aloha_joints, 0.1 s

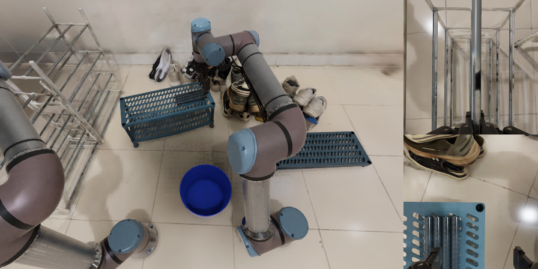R joints 105 -62 52 -80 -91 -88, 629 -18 341, 0 -1 -100, -97 -23 0, 87. L joints 127 -78 63 -75 -89 47, 368 769 415, 0 0 -100, 15 99 0, 8. Camera -96 24 1000, 56 -2 -83, -7 -100 -2
[2.218, -1.359, 1.095, -1.302, -1.561, 0.815, 0.09, 1.829, -1.079, 0.904, -1.390, -1.584, -1.530, 1.00]

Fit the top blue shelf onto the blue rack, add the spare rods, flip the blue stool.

[2.219, -1.363, 1.084, -1.287, -1.561, 0.816, 0.00, 1.829, -1.079, 0.904, -1.390, -1.584, -1.530, 1.00]
